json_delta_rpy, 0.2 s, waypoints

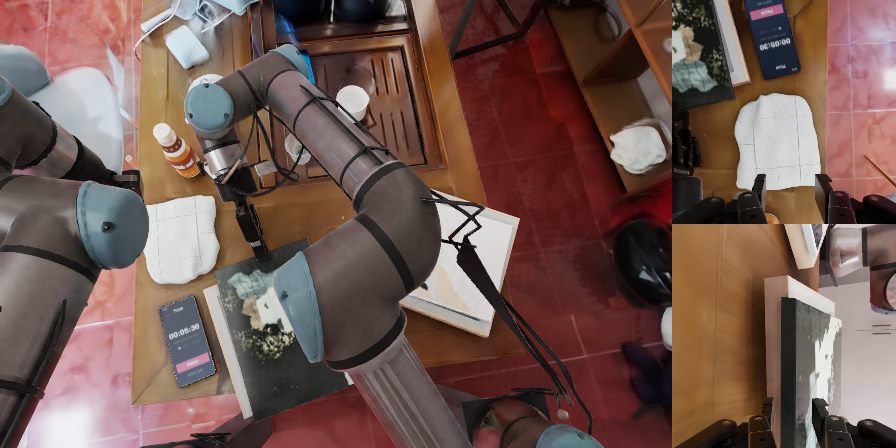R 415 126 51, -88 -21 -42, -42 -6 91, 36. L 473 318 232, 1 0 -100, 0 100 0, 43. Camera 201 0 851, 30 -4 -95, -13 -99 0

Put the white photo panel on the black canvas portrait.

{"right": {"position": {"x": 16.0, "y": 3.6, "z": 11.6}, "rotation": {"roll": -0.1, "pitch": 0.2, "yaw": 0.0}}, "left": {"position": {"x": 0.0, "y": 0.1, "z": -0.1}}}
